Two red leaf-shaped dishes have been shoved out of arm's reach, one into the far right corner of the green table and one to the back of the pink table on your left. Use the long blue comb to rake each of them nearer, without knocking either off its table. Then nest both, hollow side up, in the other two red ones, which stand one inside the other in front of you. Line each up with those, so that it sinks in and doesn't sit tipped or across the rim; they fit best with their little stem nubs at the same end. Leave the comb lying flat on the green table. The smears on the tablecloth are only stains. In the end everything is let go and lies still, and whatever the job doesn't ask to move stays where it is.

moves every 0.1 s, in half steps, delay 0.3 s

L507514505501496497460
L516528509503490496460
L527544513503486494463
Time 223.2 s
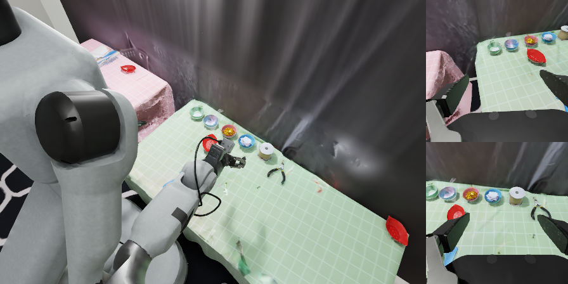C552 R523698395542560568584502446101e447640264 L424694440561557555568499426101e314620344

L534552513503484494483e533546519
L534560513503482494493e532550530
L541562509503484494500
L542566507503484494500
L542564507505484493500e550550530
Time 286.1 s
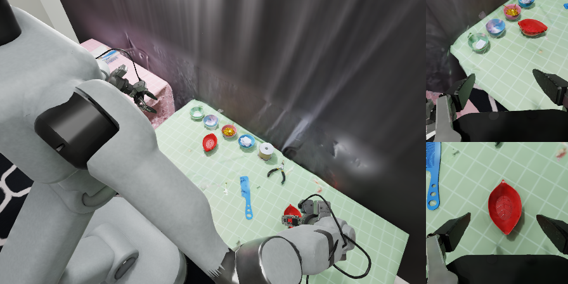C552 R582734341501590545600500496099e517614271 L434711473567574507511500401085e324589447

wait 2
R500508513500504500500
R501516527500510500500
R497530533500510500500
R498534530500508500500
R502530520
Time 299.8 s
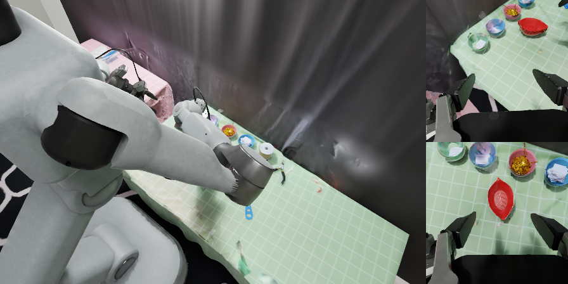C552 R493719432517590540592500460085e520626322 L434711473567574507511500401085e324589447

hold
hold
hold
hold
hold
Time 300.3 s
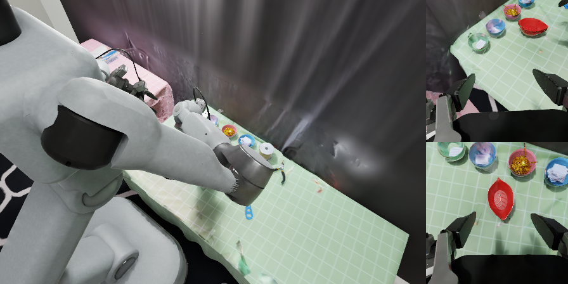C552 R493719432517590540592500460085e520626322 L434711473567574507511500401085e324589447

hold
hold
hold
hold
hold
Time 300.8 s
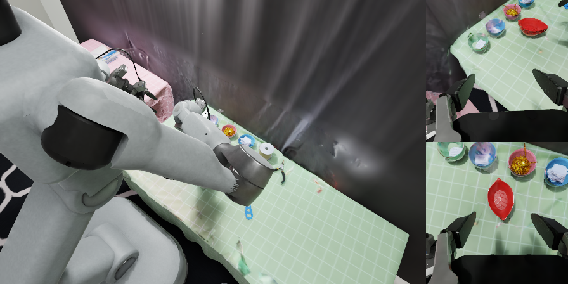C552 R493719432517590540592500460085e520626322 L434711473567574507511500401085e324589447

done
